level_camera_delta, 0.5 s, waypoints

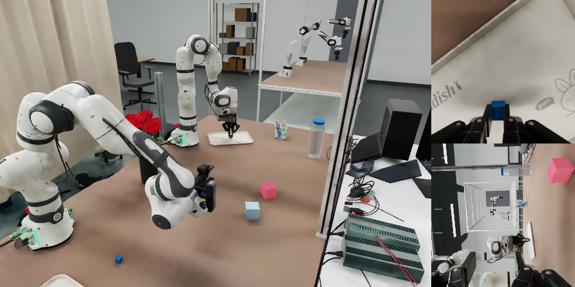R -19 619 1069, 45 0 89, -1 100 0, 55. L 111 826 1973, 1 100 -1, -90 2 43, 19. Camera 862, 0 41 91, 100 0 0

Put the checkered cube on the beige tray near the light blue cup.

R500500500500500500499 L501520500501501501482
